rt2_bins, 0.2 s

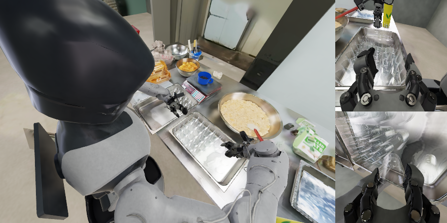R 505 -289 140, -2 50 -86, 10 -86 -50, 52. L 425 41 198, -1 -100 0, -98 1 19, 61. Camera 81 -256 843, 34 48 -81, 81 -58 0

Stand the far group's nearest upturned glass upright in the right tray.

0 142 108 123 87 127 132 174 128 128 128 128 129 128 123
